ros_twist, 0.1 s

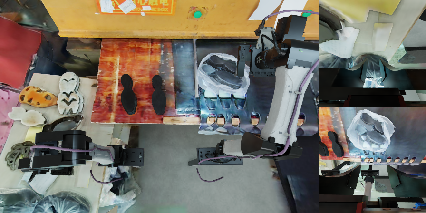R 270 -276 449, 47 0 -88, -2 -100 -1, 87. L -61 485 111, 0 1 -100, -6 -100 -1, 39. Camera -73 60 1051, 34 -1 -94, -1 -100 1

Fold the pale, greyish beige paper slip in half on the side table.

right_twist: {linear: {x: 0.000, y: 0.000, z: 0.000}, angular: {x: 0.00, y: 0.00, z: 0.00}}
right_gripper: {position: 0.087}
left_twist: {linear: {x: 0.000, y: 0.000, z: 0.000}, angular: {x: 0.00, y: 0.00, z: 0.00}}
left_gripper: {position: 0.040}
